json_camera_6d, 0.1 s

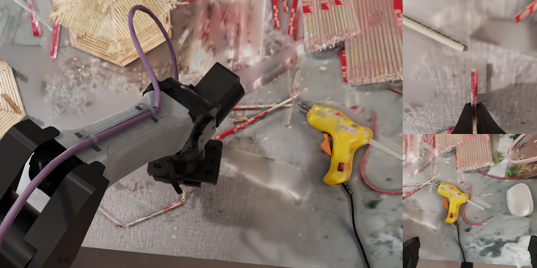R 290 -48 608, 2 -10 99, 100 4 -1, 90. L -23 67 873, 1 38 92, 99 13 -6, 4. Camera 867, -3 -35 -94
{"right": {"position": [0.290, -0.048, 0.608], "rotation": [0.040, -0.994, -0.105, 0.999, 0.042, -0.015], "gripper": 0.090}, "left": {"position": [-0.023, 0.067, 0.873], "rotation": [0.146, -0.915, 0.377, 0.989, 0.132, -0.063], "gripper": 0.004}}

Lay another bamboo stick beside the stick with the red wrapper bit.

{"right": {"position": [0.290, -0.048, 0.608], "rotation": [0.039, -0.994, -0.106, 0.999, 0.041, -0.014], "gripper": 0.090}, "left": {"position": [-0.024, 0.060, 0.869], "rotation": [0.119, -0.928, 0.352, 0.993, 0.102, -0.068], "gripper": 0.000}}
